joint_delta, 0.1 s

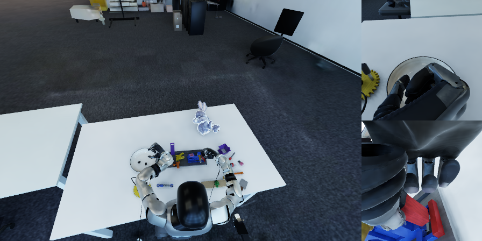R joints -34 -48 25 24 10 3 31, 380 -140 60, -5 87 -50, -100 -4 3, 18, tips 7 -81 133, 6 -112 132, 13 -77 86, 27 -80 86, 39 -82 70. L joints -68 40 -80 14 86 20 -84, 378 225 117, -10 90 -41, 99 10 -2, 42, tips 6 66 136, 2 121 134, 10 78 85, 25 81 82, 38 84 71. Camera -129 50 1011, 66 -4 -75, -4 -100 2

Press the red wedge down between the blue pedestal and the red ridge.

R504510501519496474493482t500500500r500500500 L500500500500500500500503t500501500i500499500m500500500l500500500
